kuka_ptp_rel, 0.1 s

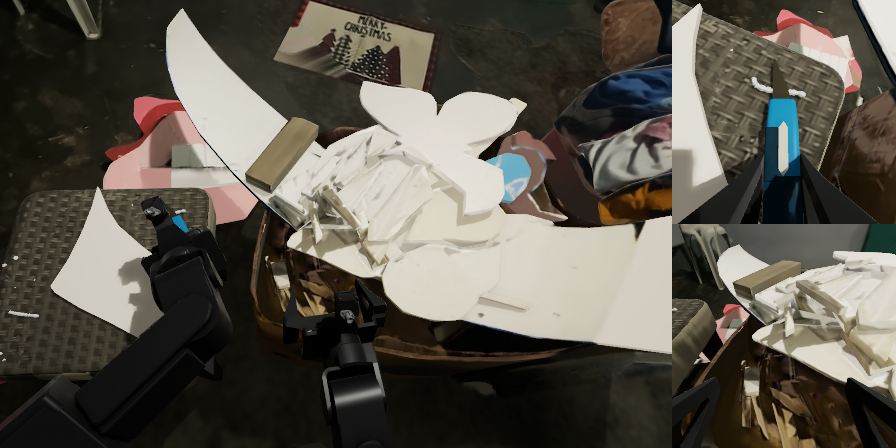R joints 5 5 -1 -105 -6 0 31, 439 -221 64, 93 2 -36, 2 -100 -1, 99. L joints 38 9 -54 60 40 70 -35, 553 -6 18, 66 16 -74, 35 -93 10, 27. Camera 290 -120 633, 41 -21 -89, -15 -98 16

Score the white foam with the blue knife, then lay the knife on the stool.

L: GRIP(0.0)
